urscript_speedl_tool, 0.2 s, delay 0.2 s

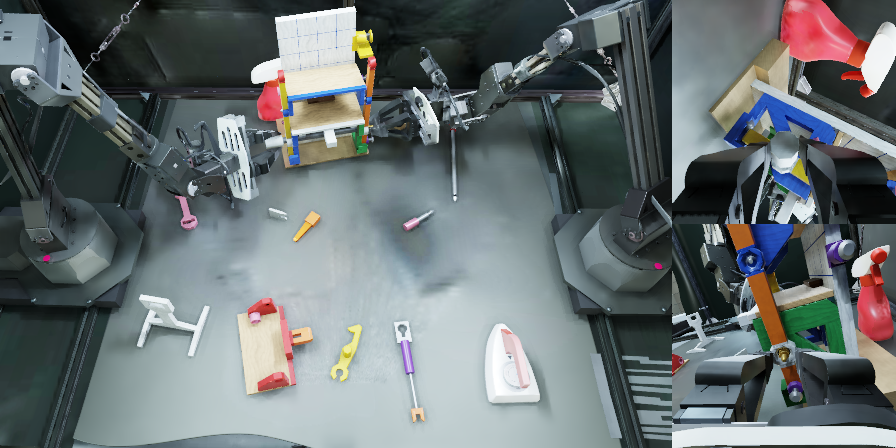R 66 726 689, -98 0 -20, -20 27 94, 17. L -121 726 650, 56 35 75, -11 -87 49, 19. Camera 810, -1 84 54, 100 1 0

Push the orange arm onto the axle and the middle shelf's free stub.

speedl(in_tool([0.000, 0.001, 0.008, 0.00, 0.00, 0.00]), a=5) # right
rq_move(188) # right
speedl(in_tool([0.000, 0.000, 0.000, 0.00, 0.00, 0.00]), a=5) # left
rq_move(255) # left
